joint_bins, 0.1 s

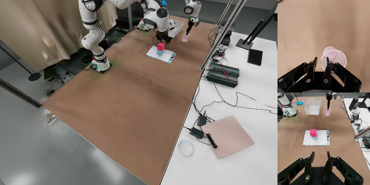R joints 6 9 14 -109 33 124 -88, 559 -201 309, -2 53 -85, 100 3 -1, 52. L joints -6 30 5 -107 -3 136 6, 642 524 85, 0 0 -100, -7 -100 0, 39. Camera 857 -1151 898, -30 48 -82, 86 51 -1

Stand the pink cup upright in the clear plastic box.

128 128 128 128 128 128 128 152 128 128 128 128 128 128 128 0
